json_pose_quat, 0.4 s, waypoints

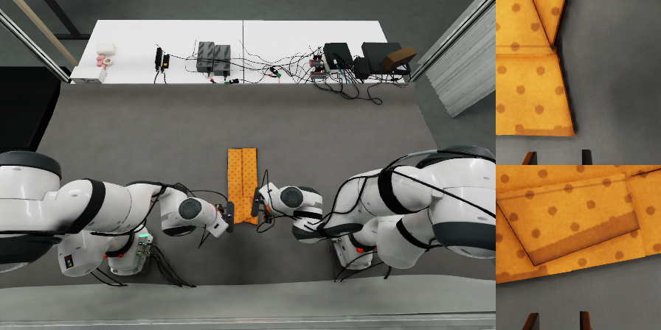R 116 -111 87, 7 14 -99, 98 -18 4, 30. L 65 92 74, 0 -21 -98, -100 1 0, 33. Camera -63 -5 1060, 39 -2 -92, -2 -100 2
{"right": {"position": [0.116, -0.111, 0.087], "rotation": [0.033, -0.765, -0.639, -0.072], "gripper": 0.030}, "left": {"position": [0.065, 0.092, 0.074], "rotation": [0.076, 0.701, -0.705, 0.074], "gripper": 0.033}}

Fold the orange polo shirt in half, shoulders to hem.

{"right": {"position": [0.067, -0.089, 0.077], "rotation": [0.087, -0.700, -0.703, -0.089]}, "left": {"position": [0.061, 0.074, 0.067], "rotation": [0.085, 0.706, -0.699, 0.084], "gripper": 0.034}}
